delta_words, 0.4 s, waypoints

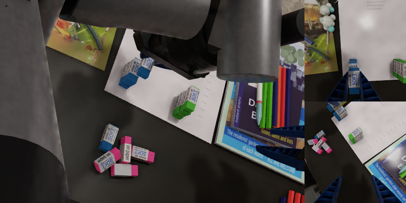R 543 574 182, -42 88 22, 76 21 61, 54. L 351 627 303, 10 96 25, 95 -2 -32, 17. Camera 708, 47 83 31, 87 -49 0

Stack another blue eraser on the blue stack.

R right 0 open 1 L left 2 down 24 tipaway 0 close 7
